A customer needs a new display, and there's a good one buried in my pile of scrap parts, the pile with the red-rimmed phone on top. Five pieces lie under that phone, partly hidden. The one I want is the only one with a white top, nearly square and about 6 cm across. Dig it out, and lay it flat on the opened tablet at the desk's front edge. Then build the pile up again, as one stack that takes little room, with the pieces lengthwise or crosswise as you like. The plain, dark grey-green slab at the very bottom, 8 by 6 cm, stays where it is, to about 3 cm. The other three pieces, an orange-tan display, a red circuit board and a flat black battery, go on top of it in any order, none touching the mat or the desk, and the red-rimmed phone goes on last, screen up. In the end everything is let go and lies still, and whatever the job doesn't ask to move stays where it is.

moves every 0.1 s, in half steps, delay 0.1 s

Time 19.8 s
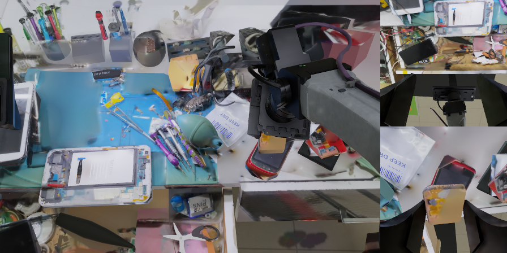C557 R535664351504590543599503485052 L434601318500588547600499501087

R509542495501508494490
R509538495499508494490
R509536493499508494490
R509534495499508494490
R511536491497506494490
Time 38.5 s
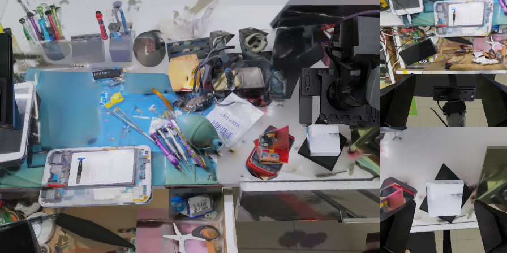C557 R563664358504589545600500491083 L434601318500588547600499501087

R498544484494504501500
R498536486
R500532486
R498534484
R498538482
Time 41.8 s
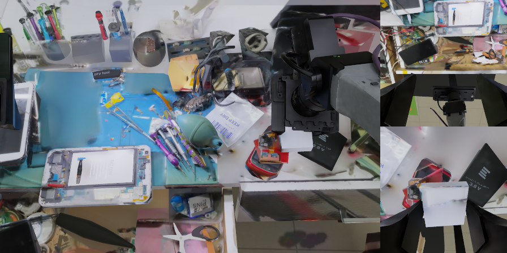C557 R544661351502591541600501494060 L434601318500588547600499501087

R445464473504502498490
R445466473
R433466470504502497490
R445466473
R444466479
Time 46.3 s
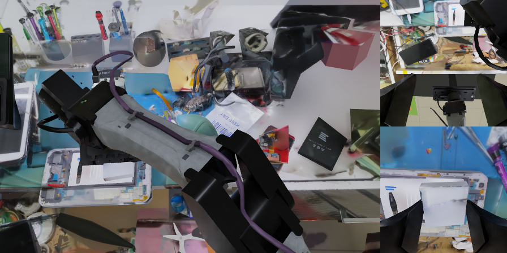C557 R460673345497590543600501506060 L434601318500588547600499501087

hold
hold
hold
hold
R500496500
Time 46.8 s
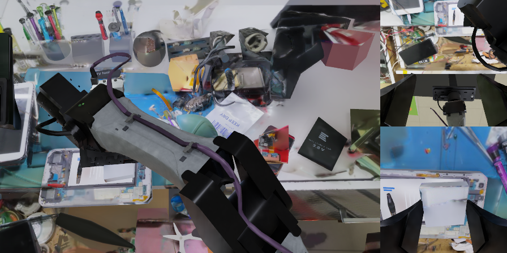C557 R460673345499590544600499506060 L434601318500588547600499501087

R500496500
R500496500500500502517
R500496500500500502517
R500496500500500500514
R500496500
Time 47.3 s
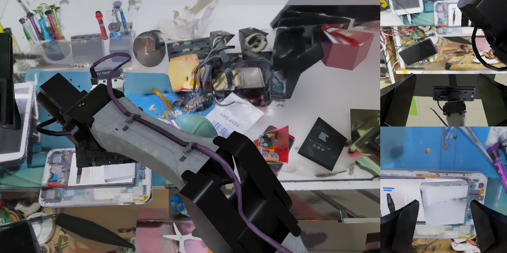C557 R460673345499590544600499506075 L434601318500588547600499501087

R500496500
R500496500
R500474500
R500452500
R525432497
R554426490
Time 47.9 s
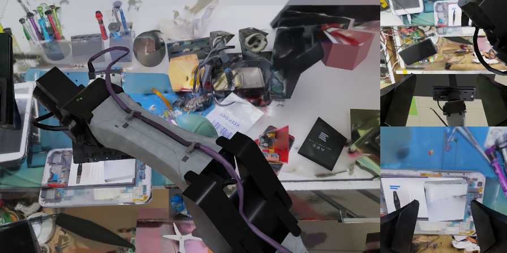C557 R459669346497589545600500506075 L434601318500588547600499501087

R586442486
R600436486
R603436496
R566446508505500511500
R553456508507498513500
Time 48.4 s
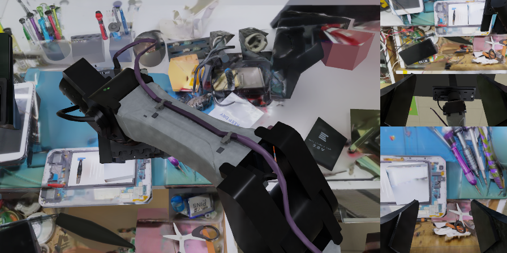C557 R475663342504591542600494504075 L434601318500588547600499501087

R556466503505496513500
R573468495503496510500
R554462502505496513500
R553458510506496515505
R558462507507496513505
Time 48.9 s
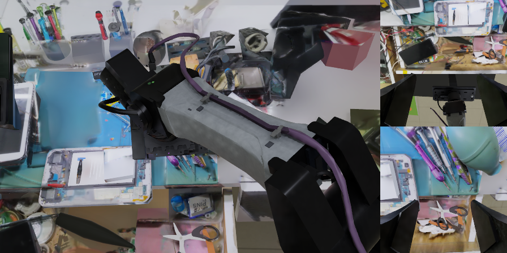C557 R489660341505591542600494503076 L434601318500588547600499501087

R574470501503494510500
R556470503503496510500
R555470509505494513500
R559474509507494513500
R574478507505494511500
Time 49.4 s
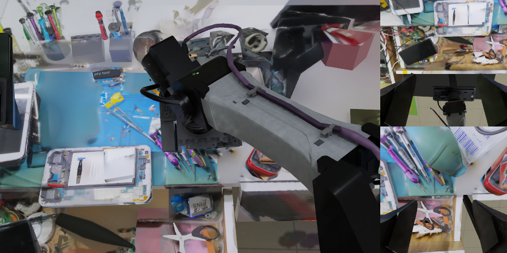C557 R503658342504591542600495501080 L434601318500588547600499501087

R557476509505494511500
R554476517507494511500
R556482519507492511500
R568488518505492511500
R552484516507494511500
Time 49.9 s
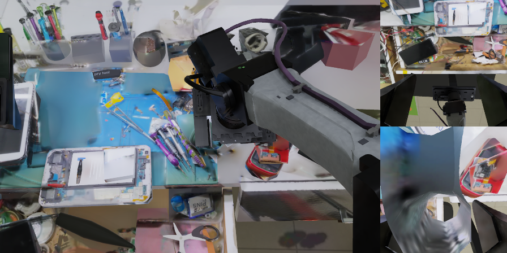C557 R517658345504591541600495500080 L434601318500588547600499501087

R552484520507492511500
R548484520509492511500
R550484520507492511500
R537484514507492511500
R527486513509492509500
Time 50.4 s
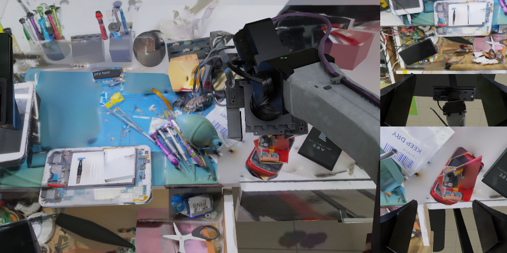C557 R531659349505592540600495499080 L434601318500588547600499501087

R519492512509490509500
R519496510509492511500
R521494513509494511500
R515492510509494509500
R501494508509494509500
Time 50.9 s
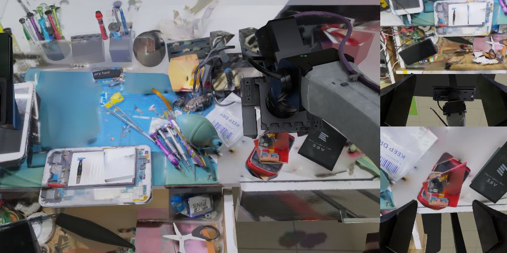C557 R537660350504591540600496499080 L434601318500588547600499501087

R492500503507494509500
R490504503507494509500
R490508501507494509500
R490510501507494509500
R490506503505494509500
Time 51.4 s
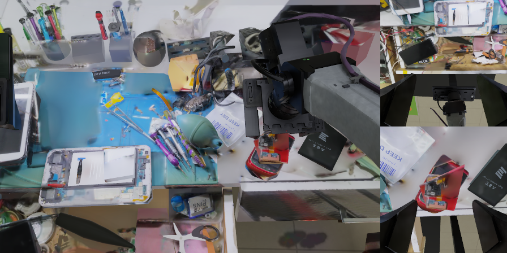C557 R537662351504591541600496500080 L434601318500588547600499501087

R489500505507496509500
R489496505507496509500
R492496503505496509500
R492498501505496509500
R492498501503496508500
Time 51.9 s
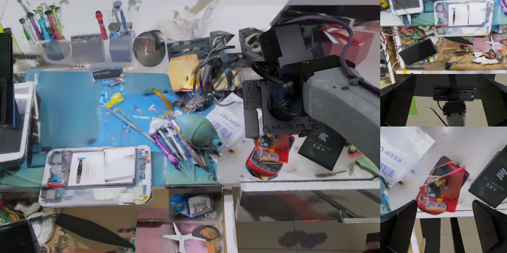C557 R537662351503591542600496500080 L434601318500588547600499501087

R492496499503496508500
R494492501503496506500
R498490502503498504500
R502488502
R504488502
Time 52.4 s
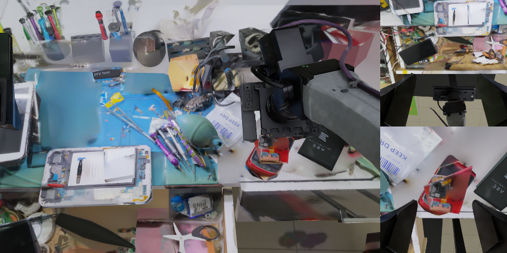C557 R536663351499591542600500502080 L434601318500588547600499501087

R504492502
hold
hold
hold
R502518500
R502528500
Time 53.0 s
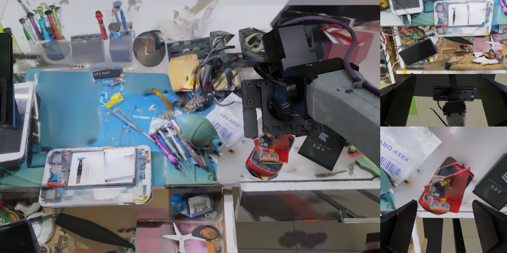C557 R536662351499590544600500502080 L434601318500588547600499501087

R502536500
R502536502
R502534504500500498495
R500536504498500498495
R500538502
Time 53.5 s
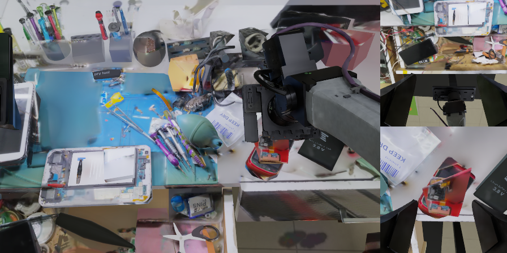C557 R536665351498589545600501502077 L434601318500588547600499501087

R500540502
R502544500
R502542498494500497500
R502538498494500497500
R502534498494500497500
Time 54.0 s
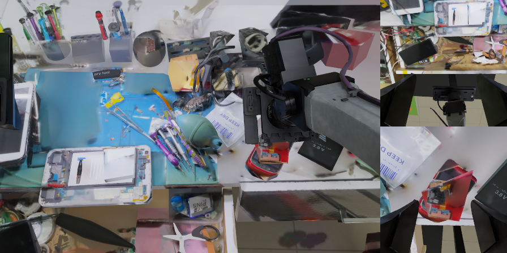C557 R536667351498589546600501502075 L434601318500588547600499501087

R502532498494502497500
R502532498492502497500
R502532496492502497500
R502526496492502497500
R502512498
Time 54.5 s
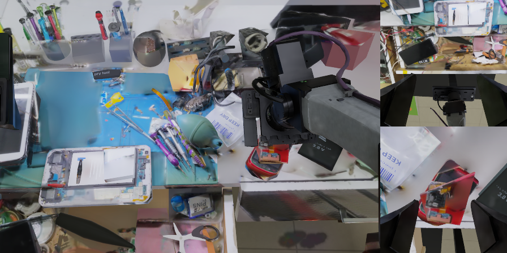C557 R536670351499590544600500502075 L434601318500588547600499501087

hold
hold
hold
R500498502500500500473
R500498502500500500473
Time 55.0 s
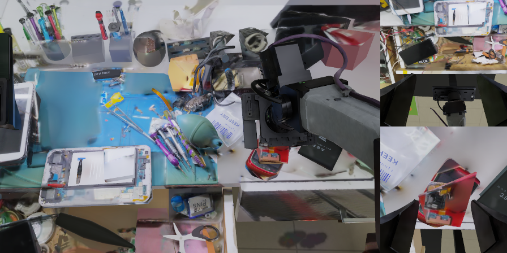C557 R536671351499590543600500502071 L434601318500588547600499501087

R500498502500500500483
R500498500500500500483
R500498500500500500483
R500478500
R500460502
R512436503500504500490
R524418503502508500490
R540430501502522500490
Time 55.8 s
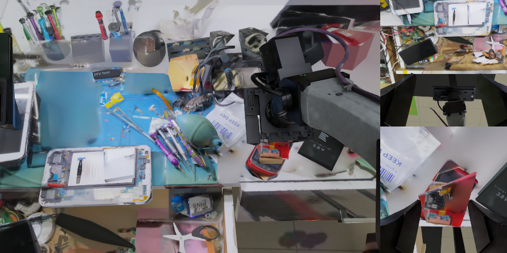C557 R536668352499590543600500502067 L434601318500588547600499501087

R553444496502534500490
R565458498502544500490
R574466501504548498490
R580468506504552498490
R580472508506552497490
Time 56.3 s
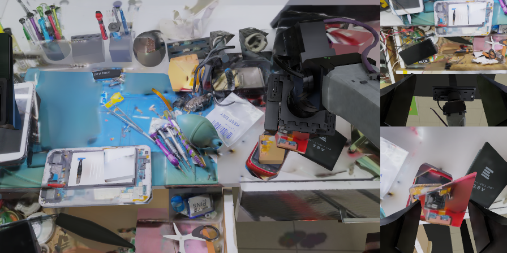C557 R547664353507591540598501481067 L434601318500588547600499501087

R574476507504552497490
R568486504504552497490
R560504503502546496490
R554522501500540496490
R538522499498526496490
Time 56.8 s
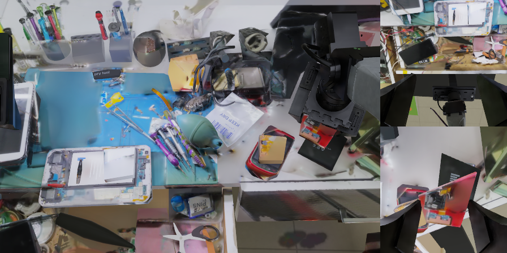C557 R560662355519590539588501453067 L434601318500588547600499501087

R524526501500516496490
R514528502502510496490
R510532501502506496490
R510538497500506496490
R510532497
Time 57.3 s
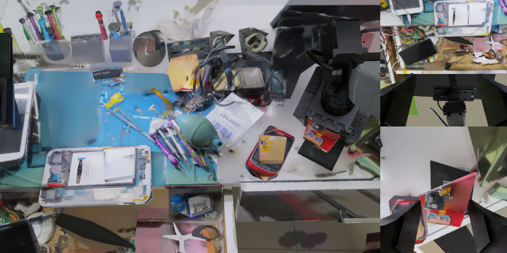C557 R562667355522590537585501447067 L434601318500588547600499501087

R510526499
R510522499
R510524497
R509526495
R509524493
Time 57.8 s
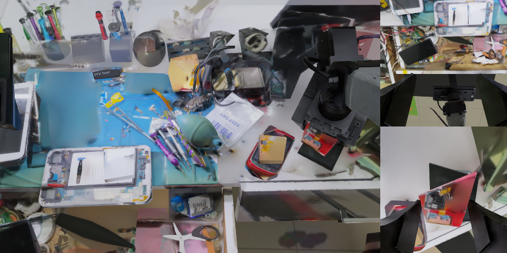C557 R563671356522590537584501447067 L434601318500588547600499501087

R509518493
R509514495
R509510495
R509510493
R509510493
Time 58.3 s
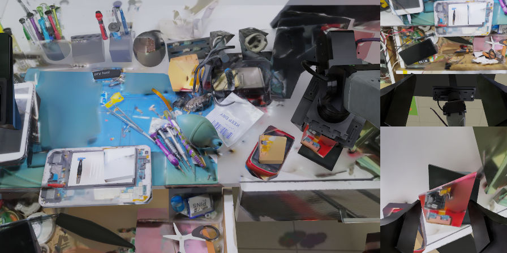C557 R563672356522590537584501446067 L434601318500588547600499501087

R509510493
R507508493
R504506497
R504502498
hold
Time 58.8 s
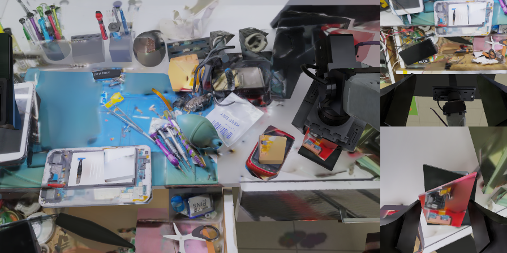C557 R563673355524590536584500445067 L434601318500588547600499501087

hold
hold
hold
R500500500498500502517
R500500500498500500517
R500500500500498500514
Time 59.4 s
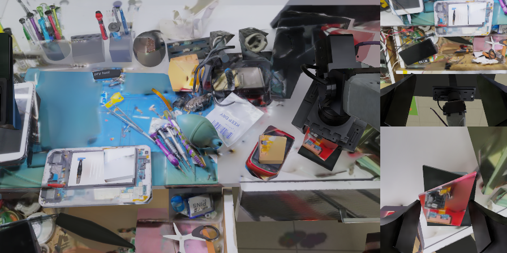C557 R564674355525590536583499445075 L434601318500588547600499501087

hold
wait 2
R498476500
R498452500
R482424498500494502500
R468396498502490500500
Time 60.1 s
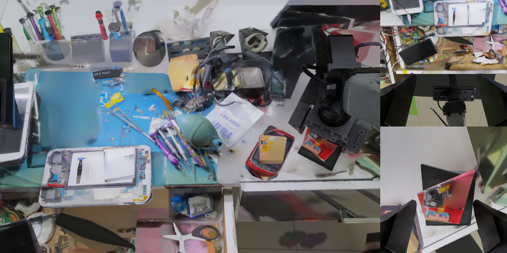C557 R564673354525590535583498445082 L434601318500588547600499501087

R438404495504478500500
R415424486504466500500
R414450482502464502500
R414466480500464502494
R422472479500466502494
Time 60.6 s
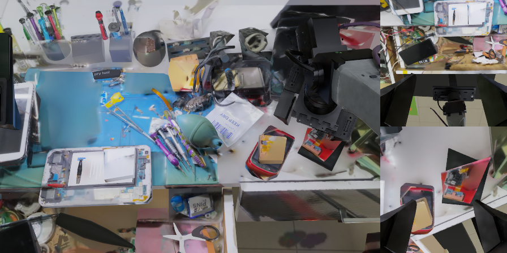C557 R554664355521590539589498455082 L434601318500588547600499501087

R424474477500466504500
R438474478500472504500
R448476480500474504500
R454476480500476504500
R452478480501476506500
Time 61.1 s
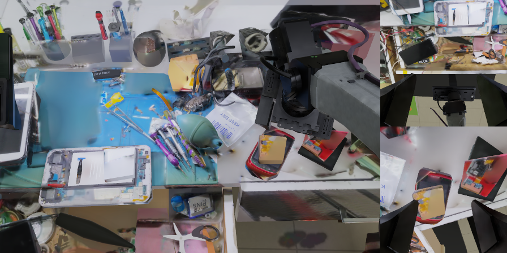C557 R544663353516590541595497468077 L434601318500588547600499501087

R454478480501478506500
R464476484501482506500
R469480490503484506500
R473486491503486506500
R473490491503488506500
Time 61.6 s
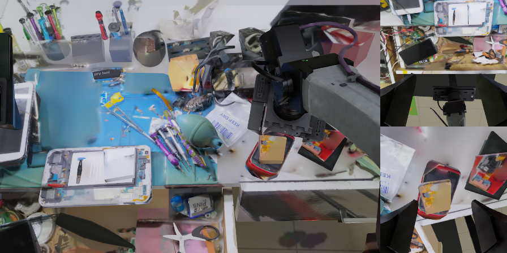C557 R541664352514591540597497475077 L434601318500588547600499501087

R470492494505488507500
R472486499507490507500
R472482501507490507500
R474480501507490507500
R474478501505490507500
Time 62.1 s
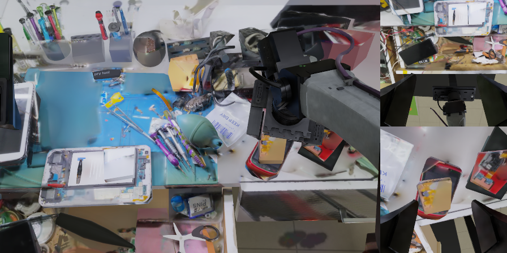C557 R540666350514591540597496476077 L434601318500588547600499501087

R476480501505490507500
R476480499505490507500
R480480500505492505500
R486482500505494505500
R494490501
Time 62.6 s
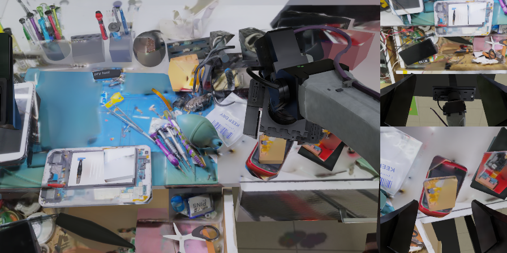C557 R538664350511590542598498479077 L434601318500588547600499501087

hold
R502504498
R502504500
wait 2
R502516502
R502530502
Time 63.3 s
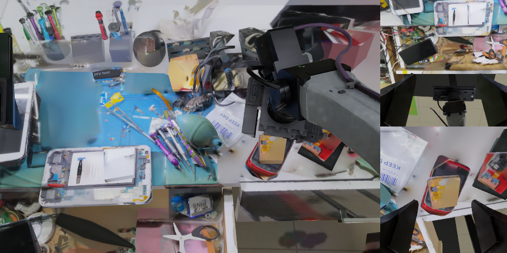C557 R537663351509590543598500480077 L434601318500588547600499501087

R502530500
R500534502
R500534504498498498500
R500538504
R500542502
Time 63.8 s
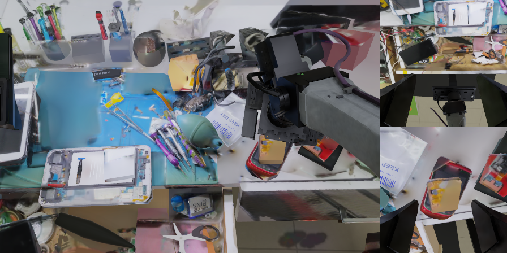C557 R537665351508589545598501480077 L434601318500588547600499501087

R500540500
R500542500494500497500
R500542498494498499500
R500544498494498499500
R500542498494498497500
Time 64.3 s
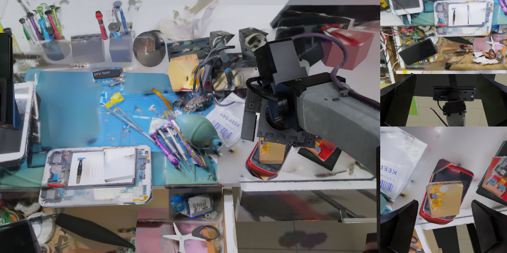C557 R537668351508589545598501481077 L434601318500588547600499501087

R500536498494500497500
R502530498494500497500
R502528498494500497500
R500528496492500497500
R503528494492500497500
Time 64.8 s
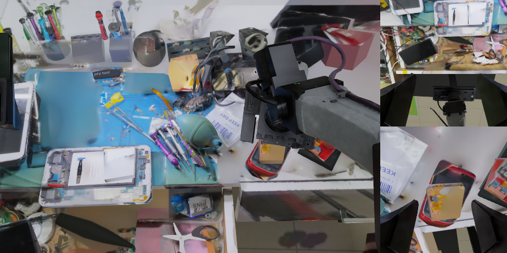C557 R537670352508589546598501482077 L434601318500588547600499501087

R501522494494500499500
R500510498
hold
hold
hold
R500502500500500500460
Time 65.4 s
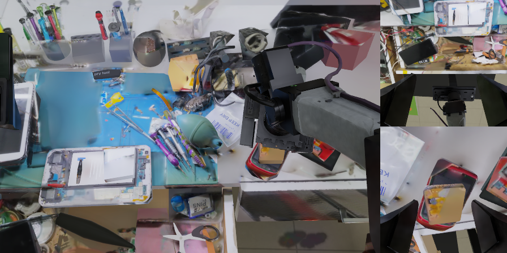C557 R537673351508590543598500482077 L434601318500588547600499501087

R500500500500500500460
R500500500500500500473
R502500500500500500483
R500500500500500500483
R500500500500500500483
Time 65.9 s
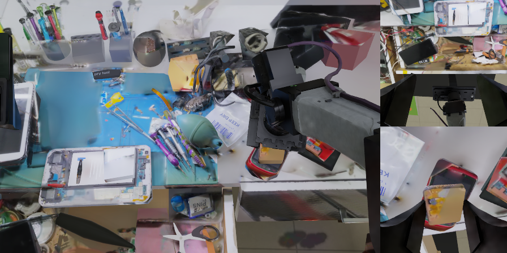C557 R537673351508590543598500482052 L434601318500588547600499501087

R500480500
R500456500
R516426502498504500490
R530396504500506500490
R555402509502520500490
R582422506504532500490
R575444499502532500490
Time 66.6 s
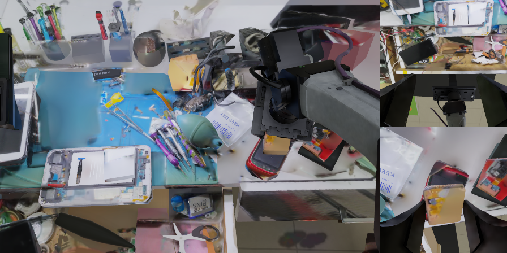C557 R540665353509591541598500478052 L434601318500588547600499501087

R579456499502536500490
R582456506504538498490
R583456512508538497490
R587466513506542497490
R581478510505542495490
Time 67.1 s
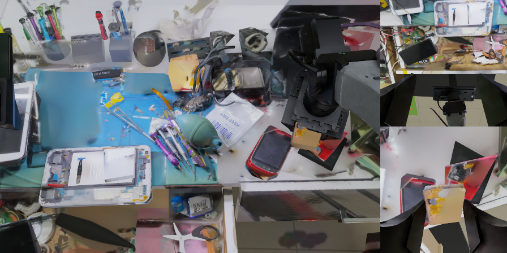C557 R555664353516591538592500460052 L434601318500588547600499501087

R559480509505534495490
R541500507503524494490
R528514503500516496490
R524522505502512496490
R524522505503510494490
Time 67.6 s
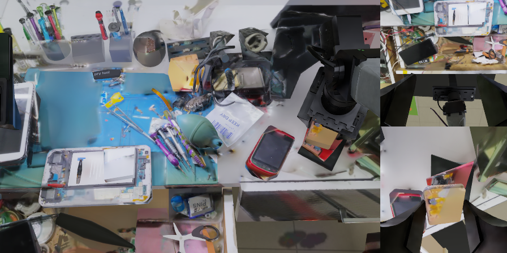C557 R562664354521591536586501449052 L434601318500588547600499501087

R522518503503510494490
R520514504503510494490
R518512504505510495490
R518514502505510495490
R518516502503510494490
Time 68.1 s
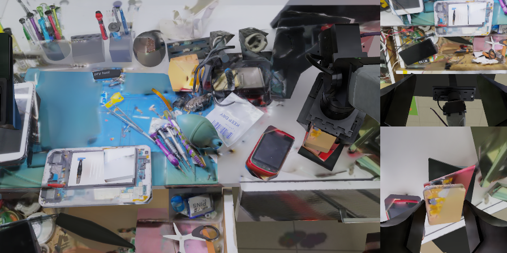C557 R562669354521591536586501449052 L434601318500588547600499501087

R518516502503510494490
R518508504503510494490
R518502502503510494490
R518498502503510494490
R518498500502510496490
